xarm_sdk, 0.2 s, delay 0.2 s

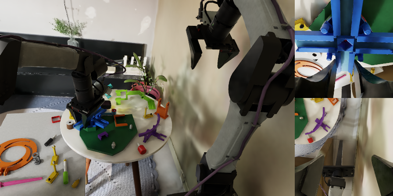R 276 -356 313, 46 0 -89, 1 -100 1, 87. L 333 32 52, 11 -9 -99, -66 -75 0, 30. Camera -269 -20 560, 80 -24 -55, -21 -97 11
right.set_servo_cartesian([275.7, -356.4, 312.8, 179.4, -27.1, 0.7])
right.set_gripper_position(850)
left.set_servo_cartesian([332.7, 32.3, 52.0, -179.8, -8.2, -41.5])
left.set_gripper_position(295)

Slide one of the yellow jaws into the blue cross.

right.set_servo_cartesian([275.6, -356.3, 312.9, 179.4, -27.1, 0.7])
left.set_servo_cartesian([332.8, 32.2, 51.5, -180.0, -8.1, -40.5])
left.set_gripper_position(468)
